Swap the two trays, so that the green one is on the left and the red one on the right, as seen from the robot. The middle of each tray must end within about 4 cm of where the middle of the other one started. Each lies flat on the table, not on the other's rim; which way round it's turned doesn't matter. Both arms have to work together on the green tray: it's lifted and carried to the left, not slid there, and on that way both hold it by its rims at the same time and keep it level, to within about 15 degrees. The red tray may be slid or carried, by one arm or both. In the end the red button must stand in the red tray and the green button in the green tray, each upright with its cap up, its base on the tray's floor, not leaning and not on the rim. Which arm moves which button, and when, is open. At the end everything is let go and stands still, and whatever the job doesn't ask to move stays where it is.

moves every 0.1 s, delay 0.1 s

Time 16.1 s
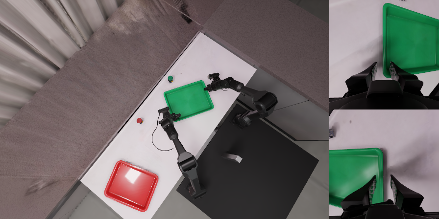C579 R583809346469594516591525532036 L513808292512592538591475532034

R500494499 L499491504503499500500
R500497500 L499493502
L499495502
L499497501
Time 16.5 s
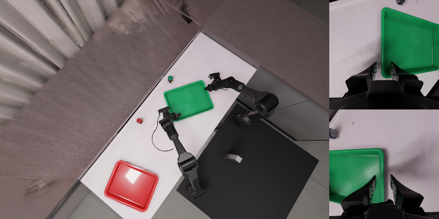C579 R583808345468594516591526532036 L513807293512591540591474532034

hold
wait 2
R496509502 L500510504
R492519503 L501520508
R489527505 L502529512
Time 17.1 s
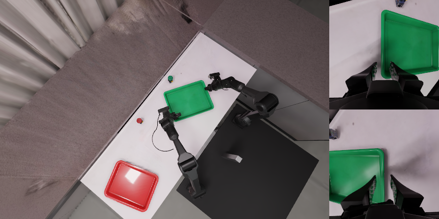C579 R582808346468593516591526531036 L513806293511590541591474533034

R488533504 L504537514
R490529502 L505533512
R493523501 L505525509
R497515499500498499464 L503515505499501500465
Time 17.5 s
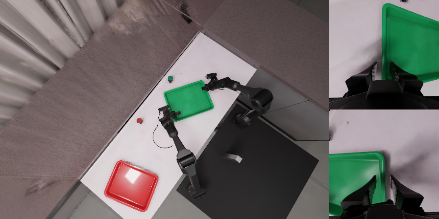C579 R579816348467593516592527530036 L513815297511591541591474533034

R499510497500498499464 L502509503499501500465
R500507497500498499480 L502506501499501500481
R500506496500498499490 L502506500499500500490
R501506496500498499490 L502506500499500500490
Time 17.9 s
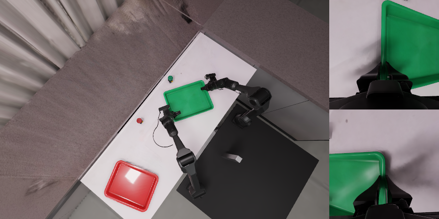C579 R578817348467593516591527531011 L514817298511590541591474533010

R501506496500498499490 L502506500499501500490
R501495496 L502495500
R502483496 L503483499
R502470496 L503470499
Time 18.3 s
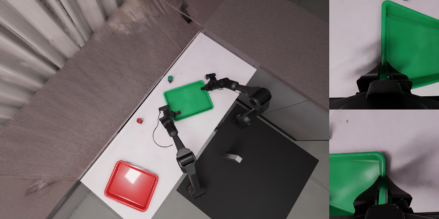C579 R578817348467593516591527531011 L514816298512591541591474533010

R501459497 L502459499
R499467498 L501466499
R499480498 L501479498
R499491497 L501490498
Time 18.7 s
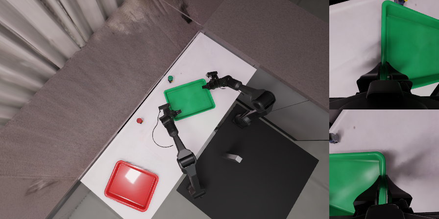C579 R579809348468593516592527530011 L514808298512591540591473532010

R499494498 L501493499
R498494498 L500493499
R498494499 L500493500
R498494499 L500493500
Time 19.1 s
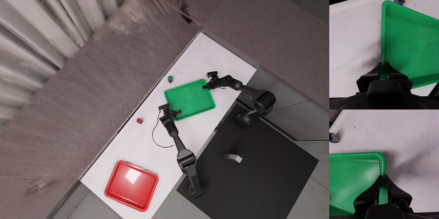C579 R579808348468593516592526530011 L514807298513591540591473533010

R498496499 L500495500
R499498499 L500498500
hold
hold
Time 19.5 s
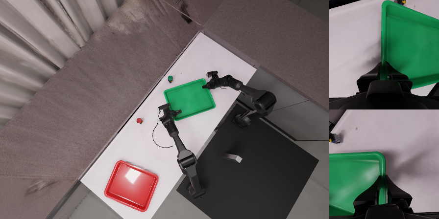C579 R578807348467593516591527530011 L514806298512591540591474533010

hold
R489500490500497500490 L495501487500498500490
R479500482500495500490 L488501473500495500490
R475500479500494500490 L486502469500494500490
R472500479501493500490 L484502468501494500490
R471501478501493500490 L484504466501494500490
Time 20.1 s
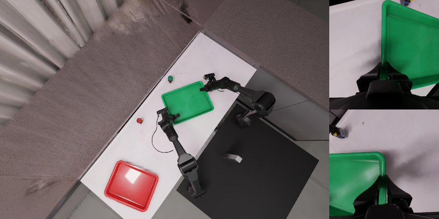C579 R573806342467593514590527535011 L510805289509591540589475538010

R470502477500493500490 L483506464501493499490
R469504476500492500490 L483507463501493499490
R468504475500492500490 L483507463500493499490
R468503475500493500490 L483506463500493499490
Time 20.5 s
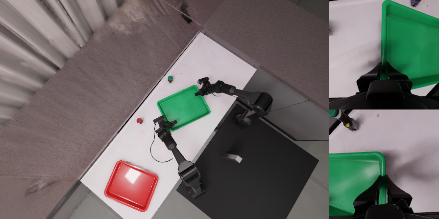C579 R563806334465593512587527542011 L505805277506591540586475545010

R467503475500493500490 L482506463501493499490
R467503474500492500490 L483507462501493499490
R468503474500492500490 L484508462500493499490
R467503474500493499490 L484507462500493499490
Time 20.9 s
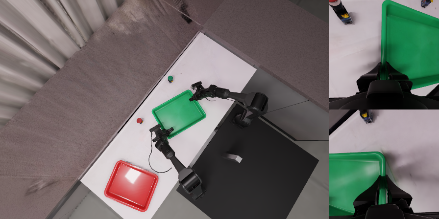C579 R552805326464593509583527549011 L499805263502591541582475552010

R467503473500493499490 L483507462500493499490
R467503473500493500490 L484508463500494499490
R468504473500493500490 L485509463500494499490
R468503472500493499490 L485509462500494498490
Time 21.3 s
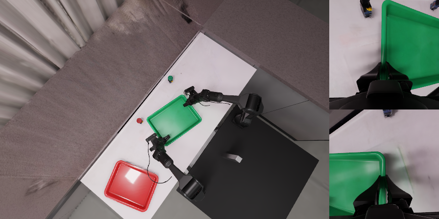C579 R541805317463593506578527556011 L494804250498591541577475559011

R468502472500493499490 L485508463501494498490
R468502472500493499490 L486508463501494498490
R469503472500493499490 L486508463500494498490
R470503472500493499490 L487508464500494498490
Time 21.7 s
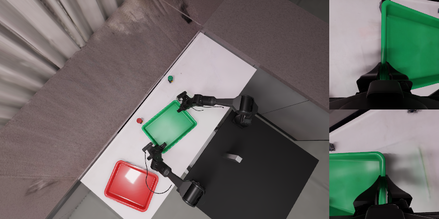C579 R529805307463593503573527563011 L488804237494591541572475565011

R470502472500493499490 L487508464500494498490
R470502471500493499490 L488509464500494497490
R471501471500493499490 L489509465500494497490
R474507473500494499490 L490515467501494496490
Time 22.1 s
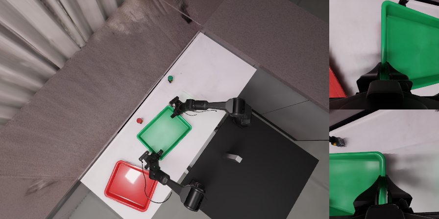C579 R518805298462593500567528569011 L483804224490591540567477571011

R476513475500494499490 L492522470501495496490
R485524483501496499490 L496532481501497496490
R493532491 L499540491501499496490
R499531497 L502539498501500495490
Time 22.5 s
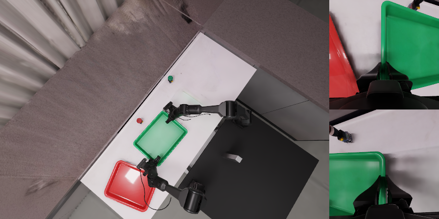C579 R510810291462592497563528573011 L479808215487591539563477574011

R501525499 L504534501501500496490
R503516500 L505524501501500495490
R503509500 L506517501501500495490
R504504500500500499525 L506513502501500495525
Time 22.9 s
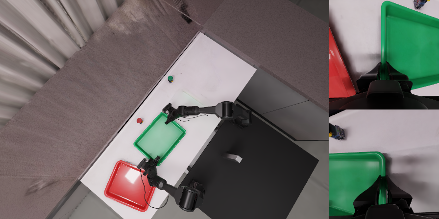C579 R509817290462593497563528573011 L478815215486591539563477574011

R504504500500500499525 L507513502501500495525
R503502501500500499517 L507513501501500494518
R500496505 L507513499501499493500
R499494507 L507513498501499493500
